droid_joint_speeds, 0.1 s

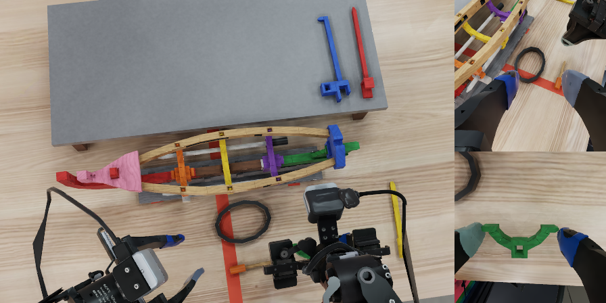R joints -16 14 -21 102 14 -21 -51, 184 -116 45, 30 4 -95, 4 -100 -4, 73. L joints 0 -55 54 96 -21 -14 -18, 185 56 131, 38 -82 -42, -91 -42 0, 41. Camera 130 14 824, 26 -3 -97, -12 -99 0

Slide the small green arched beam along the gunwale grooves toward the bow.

[0.27, 0.03, 0.11, 0.38, 0.24, 0.04, -0.71, 0.38, 0.00, 0.00, 0.00, 0.00, 0.00, 0.00, 0.00, 0.58]
